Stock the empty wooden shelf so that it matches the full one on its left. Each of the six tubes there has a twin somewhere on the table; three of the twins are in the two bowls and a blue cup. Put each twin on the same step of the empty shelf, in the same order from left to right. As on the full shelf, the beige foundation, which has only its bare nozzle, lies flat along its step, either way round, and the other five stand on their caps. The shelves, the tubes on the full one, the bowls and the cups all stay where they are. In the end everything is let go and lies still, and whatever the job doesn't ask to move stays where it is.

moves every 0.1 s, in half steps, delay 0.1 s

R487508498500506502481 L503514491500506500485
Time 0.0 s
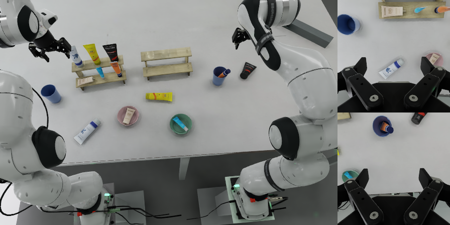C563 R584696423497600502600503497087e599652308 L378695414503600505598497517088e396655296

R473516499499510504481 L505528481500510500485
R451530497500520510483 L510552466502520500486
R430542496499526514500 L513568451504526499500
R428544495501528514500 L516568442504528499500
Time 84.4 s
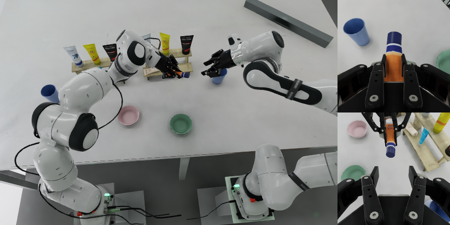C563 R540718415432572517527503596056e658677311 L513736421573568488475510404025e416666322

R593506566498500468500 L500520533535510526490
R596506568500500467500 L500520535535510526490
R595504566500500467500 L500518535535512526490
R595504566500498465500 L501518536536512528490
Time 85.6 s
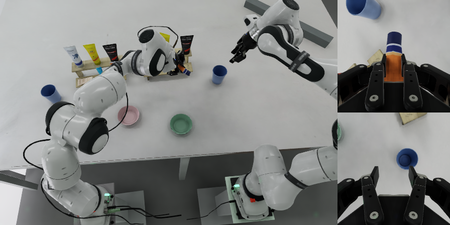C563 R576720433461592508528503596056e646668316 L516743435542589520450541423025e425669322

R518494521504498489500 L506512558542512541490
R513494518504496491500 L506512558540512541490
R513494516504496491500 L506510558540512541490
R513494516504496491500 L509508559540510543490
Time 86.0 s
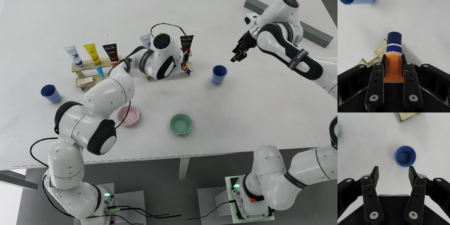C563 R577720434463593508529503596056e644668317 L518746441526590535436543436025e430673323

R511494514505498493500 L506506558538510542490
R506496511503498495500 L508504557538510542490
R503498506 L506502556536510540490
L504502556534508541490
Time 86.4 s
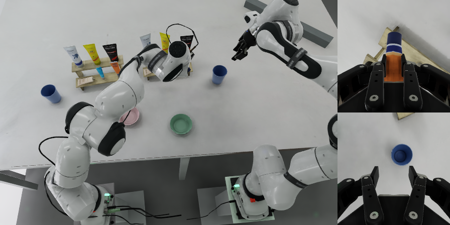C563 R578719436466594509527500596056e643667318 L519749447511587549424539448025e437677324

L503500552531508539490
L501500551530506539490
L499498549528504540490
L499496549527504538490
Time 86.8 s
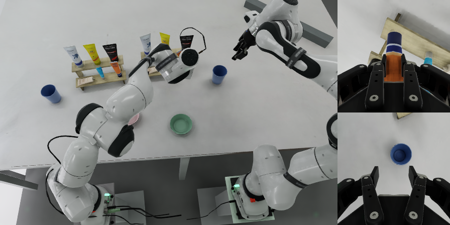C563 R579719436467594510527500596056e643667318 L521751453499581559415530457025e444683325

L498494547527504536490
L496492545526502534490
L494492544524502532490
L493490542524500530490
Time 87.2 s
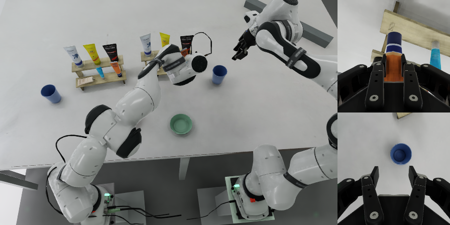C563 R579719436467594510527500596056e643667318 L522752457489574567409520463025e449690326

L495498538521500529490
L494506536521500529490
L492520532518500523490
L491524528515500518490
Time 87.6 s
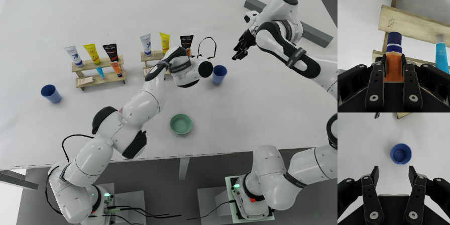C563 R579719436467594510527500596056e643667318 L523755460482568571407512466025e453695328

L488516525512498512490
L486510521512498508490
L485504519511498506490
L485502519511498506490
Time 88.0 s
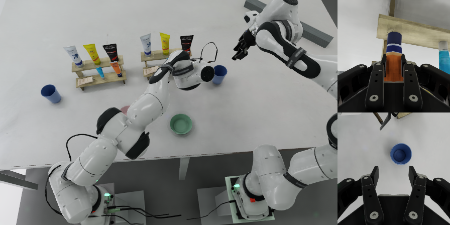C563 R579719436467594510527500596056e643667318 L523761461480566572406509466025e455700328

L487496517511498506490
L489498516511498504490
L489500516511498504490
L489500518511500504490
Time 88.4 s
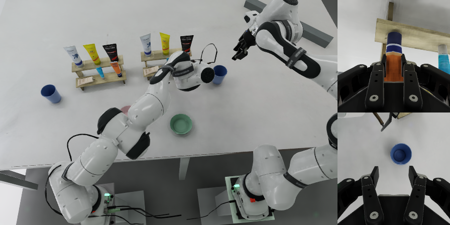C563 R579719436467594510527500596056e643667318 L523763461479566572406508466025e455701329

L489500518511500504490
L489502518511500504490
L489502516511500504490
L489500516511498504490
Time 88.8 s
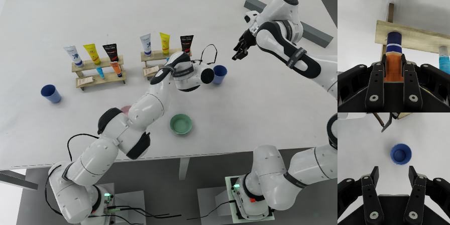C563 R579719436466594510527500596056e643667318 L523764462479565573406508466025e456701329

L488500514509498504490
L488500514509498504490
L488500514509500504490
L488500514509500504490
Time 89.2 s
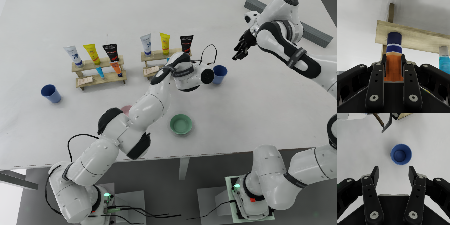C563 R579719436466594509527500596056e643667318 L523764462479565573406508466025e456701329

L490502512507500503490
L491502508
L492502503
L494502501
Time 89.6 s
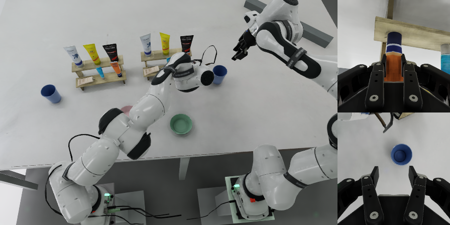C563 R578719436466594509527500596056e643667318 L522764464478562575406508466025e456702329

L496500499
hold
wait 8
L497500496500500500540
L497500496500500500540
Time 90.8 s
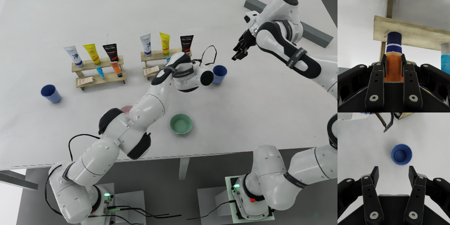C563 R578719436466594509527500596056e643667318 L522764464478561576406508466025e456702329

L497500496500498500540
L500496498500500500539
L504488499500500500527
L504486499500500500515
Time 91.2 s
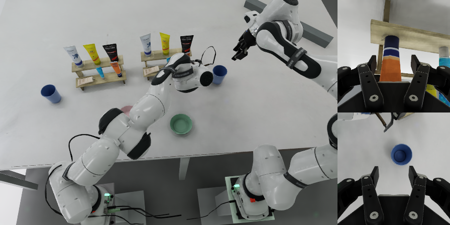C563 R578719436466594509527500596056e643667318 L521766464477562575406508466065e456702329

L504488499
L504494499
hold
hold
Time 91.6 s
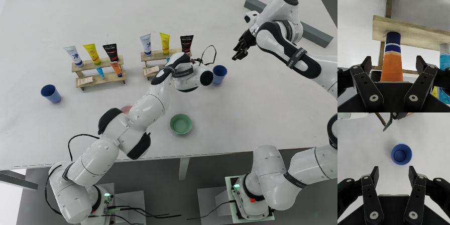C563 R579719436466594509527500596056e643667318 L522764464478562576406509466074e456701329

hold
hold
hold
hold
L504498499
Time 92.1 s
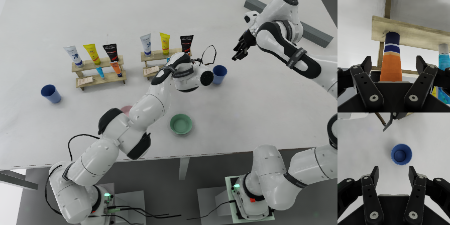C563 R579719436466594509527500596056e643667318 L521764463477562575407508465074e456701329

L505496495
L506494491
L508492486
L507488480
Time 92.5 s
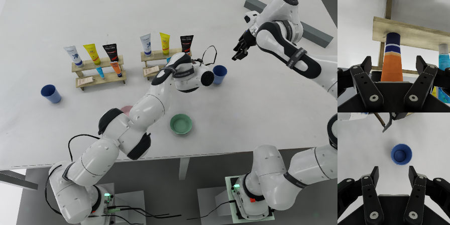C563 R579719436466594509527500596056e643667318 L522764463477562575407508465074e456701328

L506484475
L504480469
L501480463
L500478455
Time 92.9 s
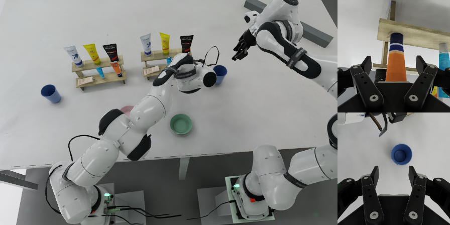C563 R579719436466594509527500596056e643667318 L525762460478562576406508466074e457700327

L499476449
L502458433
L504442420
L502424422
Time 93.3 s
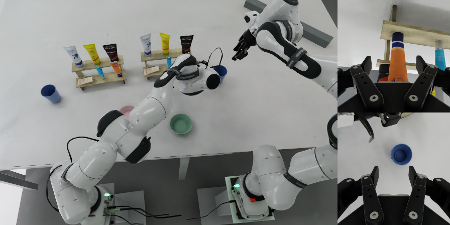C563 R579719436466594509527500596056e643667318 L527757454478562576406507467074e457696323

L498416431
L491428451
L486448468
L484476481
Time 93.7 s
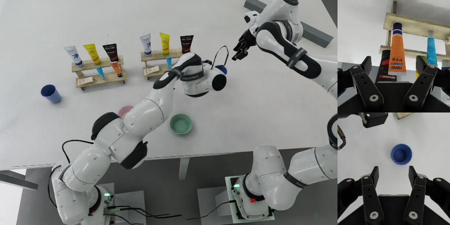C563 R579719436466594509527500596056e643667318 L530744445477561576406508466074e455688317

L486496488
L488506492
L492506491
L493504493
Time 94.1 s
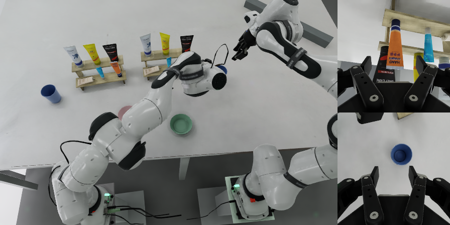C563 R579719436466594509527500596056e643667318 L529742444477562575407508465074e454686316

L495502493
L497500492
L499498496
hold
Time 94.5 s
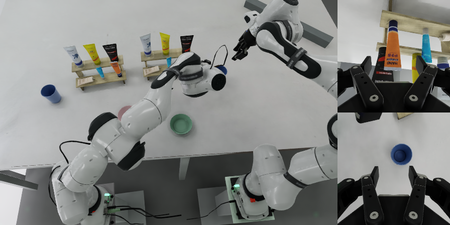C563 R579719436466594509527500596056e643667318 L528742443477562575406507465074e453685316

hold
L502502502
L503502504
L502502502
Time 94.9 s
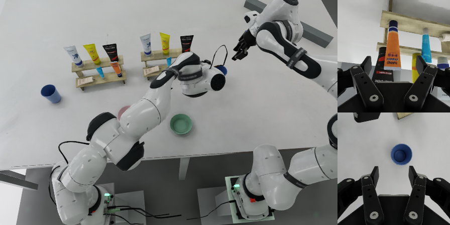C563 R579719436466594509527500596056e643667318 L528742443477562575406507466074e453684315

hold
hold
hold
hold
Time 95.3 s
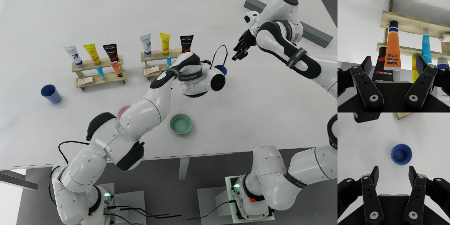C563 R579719436466594509527500596056e643667318 L528742443477562575406508466074e453684315

hold
hold
hold
hold
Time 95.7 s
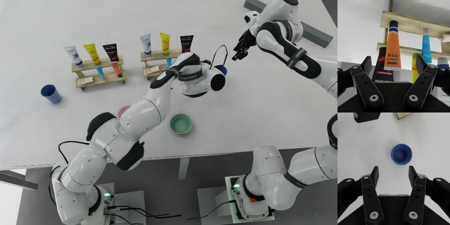C563 R579719436466594509527500596056e643667318 L528742443477562575406508466074e453684315

hold
hold
hold
hold
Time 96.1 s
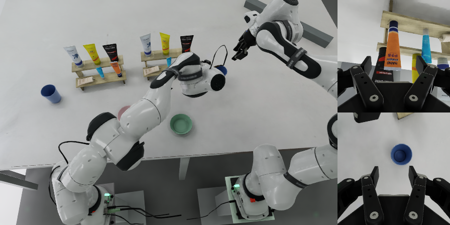C563 R579719436466594509527500596056e643667318 L528742443477562575406508466074e453684315

hold
hold
hold
hold
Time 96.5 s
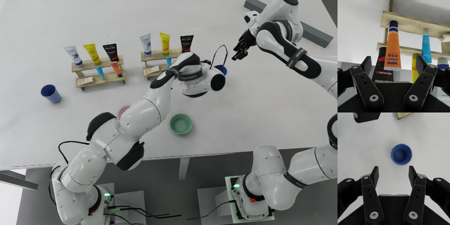C563 R579719436466594509527500596056e643667318 L528742443477562575406508466074e453684315

done
